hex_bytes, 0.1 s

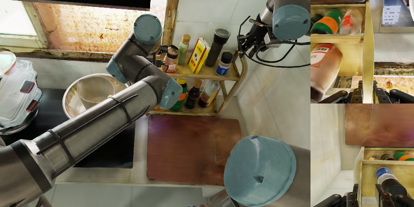R 388 494 588, 4 99 17, -100 4 1, 33. L 22 557 636, 6 79 60, -100 6 2, 17. Camera 919, 6 82 57, 100 -7 0

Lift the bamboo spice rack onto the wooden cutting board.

7EA8008097EB80B8039F08008117FF800800800FF6
